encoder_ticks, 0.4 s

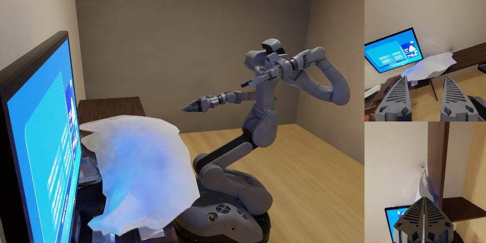R joints -128 -18 -12 -143 94 14 -15, 224 -152 152, 98 14 -15, -15 0 -99, 0. L joints 139 19 -146 -168 -126 66 -12, 21 320 413, 93 -3 -36, -13 -95 -28, 119. Base. Camera 716 1767 792, -23 -91 -34, -97 24 0
589,1846,1911,418,3112,2204,1878,0,3627,2268,384,137,610,2802,1908,119,0,0,2048

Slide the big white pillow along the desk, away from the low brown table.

589,1846,1911,418,3113,2204,1878,0,3627,2268,384,137,610,2802,1908,119,-2,19,2027
